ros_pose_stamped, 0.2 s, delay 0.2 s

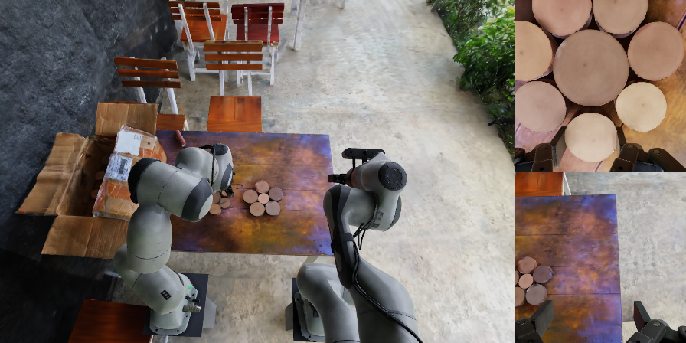R 350 -345 385, 46 -1 -89, 0 -100 1, 87. L 464 120 19, -1 0 -100, 87 49 -1, 55. Camera -149 -35 1277, 50 1 -86, 4 -100 1
right_pose: {position: {x: 0.3498, y: -0.3447, z: 0.3852}, orientation: {x: 0.972, y: 0.000, z: 0.235, w: 0.003}}
right_gripper: {position: 0.0875}
left_pose: {position: {x: 0.4645, y: 0.1202, z: 0.0186}, orientation: {x: -0.507, y: -0.862, z: 0.002, w: 0.003}}
left_gripper: {position: 0.0548}

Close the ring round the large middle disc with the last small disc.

right_gripper: {position: 0.0877}
left_pose: {position: {x: 0.4677, y: 0.1192, z: 0.0190}, orientation: {x: -0.507, y: -0.862, z: 0.001, w: 0.001}}
left_gripper: {position: 0.0662}
